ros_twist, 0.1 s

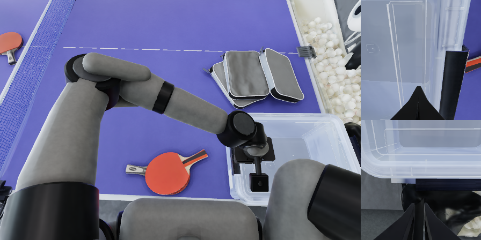R 171 -560 227, -1 6 -100, 100 3 -1, 11. L 203 -185 188, 0 -9 -100, -3 100 -9, 0. Camera 49 12 775, 42 2 -91, 4 -100 0

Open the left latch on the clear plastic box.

right_twist: {linear: {x: -0.144, y: 0.102, z: 0.009}, angular: {x: 0.30, y: 0.06, z: -0.01}}
right_gripper: {position: 0.021}
left_twist: {linear: {x: 0.000, y: -0.006, z: 0.000}, angular: {x: 0.00, y: 0.00, z: 0.00}}
left_gripper: {position: 0.000}
